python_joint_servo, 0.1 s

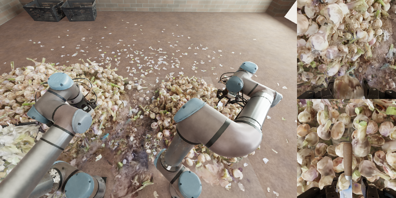R joints 43 -79 89 -99 -90 -12, 479 -595 237, -1 0 -100, 57 82 0, 45. L joints 67 -119 116 -96 -82 139, 365 297 315, 20 6 -98, 33 -94 1, 54. Camera -67 -54 964, 63 -2 -78, -2 -100 1
right.servo_j([0.745, -1.378, 1.557, -1.732, -1.570, -0.207])
right.gripper.move(0.045)
left.servo_j([1.164, -2.081, 2.019, -1.676, -1.434, 2.424])
left.gripper.move(0.054)

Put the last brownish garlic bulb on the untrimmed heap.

right.gripper.move(0.044)
left.servo_j([1.195, -2.110, 1.989, -1.626, -1.423, 2.353])
left.gripper.move(0.013)
